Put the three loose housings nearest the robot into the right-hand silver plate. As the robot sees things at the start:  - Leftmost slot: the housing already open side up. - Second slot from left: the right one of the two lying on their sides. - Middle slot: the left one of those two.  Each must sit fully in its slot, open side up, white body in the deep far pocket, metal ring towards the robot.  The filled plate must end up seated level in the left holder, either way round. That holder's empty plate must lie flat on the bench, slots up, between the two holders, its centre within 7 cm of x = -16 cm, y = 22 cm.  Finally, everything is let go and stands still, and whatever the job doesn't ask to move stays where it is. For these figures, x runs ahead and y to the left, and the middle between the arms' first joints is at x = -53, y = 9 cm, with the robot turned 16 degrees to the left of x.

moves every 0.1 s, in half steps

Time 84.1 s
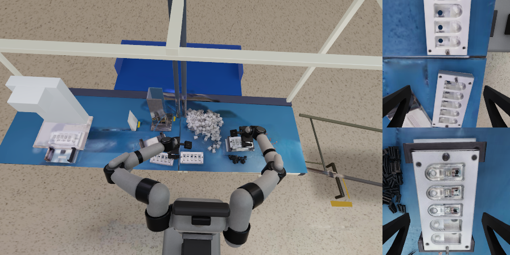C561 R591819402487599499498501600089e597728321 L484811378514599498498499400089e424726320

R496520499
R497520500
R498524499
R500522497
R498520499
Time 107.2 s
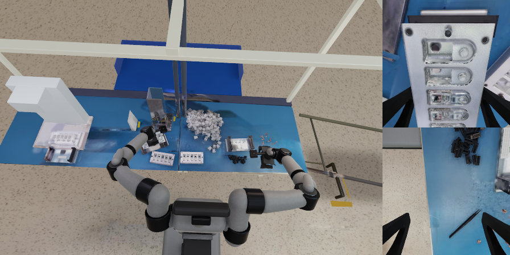C561 R614811364486599501503500600089e614707292 L445819403504599511538509408076e427725323

L500504500
L501504498
L501506498
L500506497
L500508497
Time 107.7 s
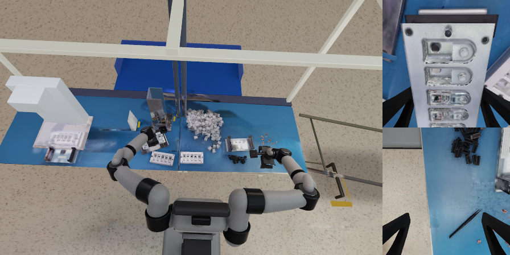C561 R614811364486599501503500600089e614707292 L445820402503599511538509408076e427726323

L500508497
L500508497
L500508500
L500510500
L500512500498500499490
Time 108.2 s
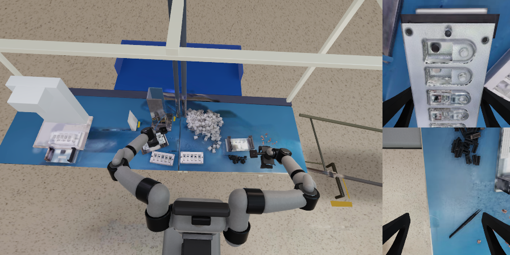C561 R614811364486599501503500600089e614707292 L445822402503599511538509408076e427727324

L500510500
L500510500494500498490
L501512498490500497490
L501510498492500497490
L501508498491500496490
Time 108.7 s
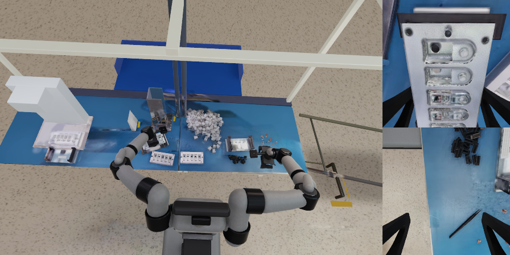C561 R614811364486599501503500600089e614707292 L445824403505600506539503408076e430728325

L501508498489500494490
L501506498492500497490
hold
hold
hold
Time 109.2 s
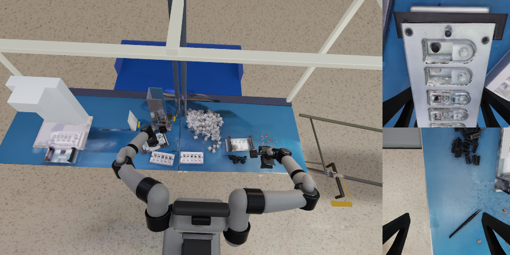C561 R614811364486599501503500600089e614707292 L445825403507600502539499408076e431729327

L500500500498502499515
L500500500498502499515
L501500498500500500512
L503506492
L499508492
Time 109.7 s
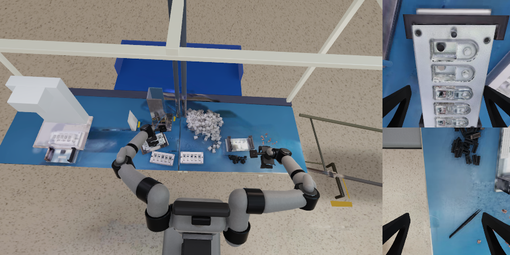C561 R614811364486599501503500600089e614707292 L444823404507600503539500408088e431729327

L499508494
L499506494
L501496496
L500488497
L500464497
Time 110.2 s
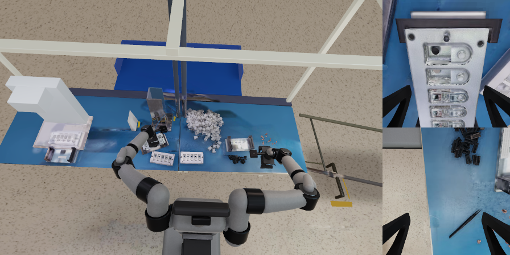C561 R614811364486599501503500600089e614707292 L446824403507600502538499407088e431729327

L494442498
L494414495
L496396489
L495428494
L491470498
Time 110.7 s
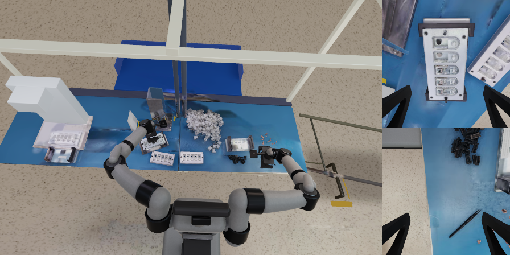C561 R614811364486599501503500600089e614707292 L446805403507600504538501407088e427717323

L493502492
L493506492
L495504494
L496502495
L496502495
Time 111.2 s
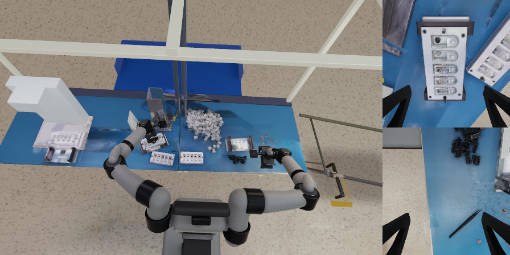C561 R614811364486599501503500600089e614707292 L446805402507600503538500408088e427717323

L497502498
hold
hold
hold
hold
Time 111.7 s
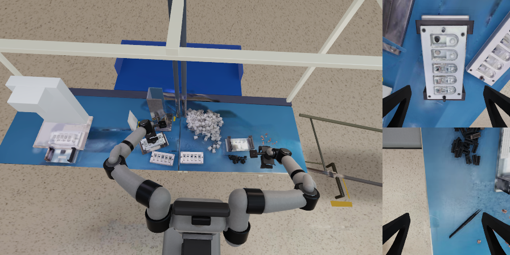C561 R614811364486599501503500600089e614707292 L446806402507600503538500408088e427717323

hold
hold
hold
hold
hold
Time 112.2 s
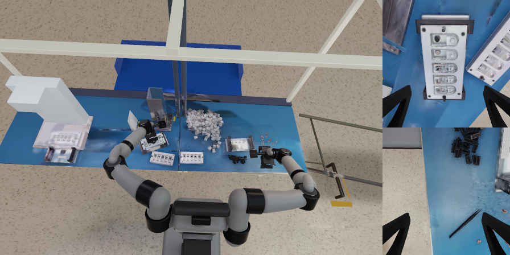C561 R614811364486599501503500600089e614707292 L446806402507600503538500408088e427717323

hold
hold
hold
hold
hold
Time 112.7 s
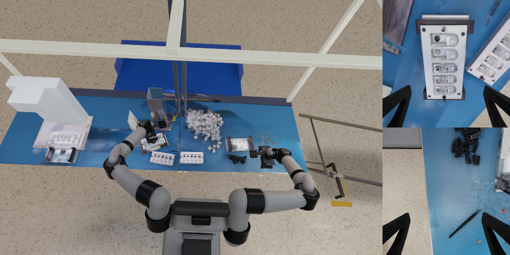C561 R614811364486599501503500600089e614707292 L446806402507600503539500408088e427717323

done
